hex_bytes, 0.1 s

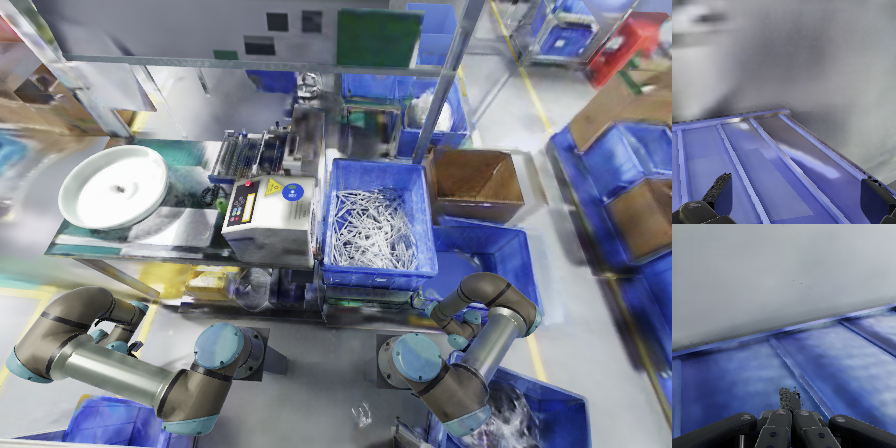R 695 1650 110, 20 80 -56, 85 -42 -31, 0. L -817 1489 28, 38 81 -45, 89 -45 -7, 88. Camera 1798, 1 88 48, 100 -1 0

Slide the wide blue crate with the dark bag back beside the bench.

7DF7FB8138028087F0FFE80080080080080080000F
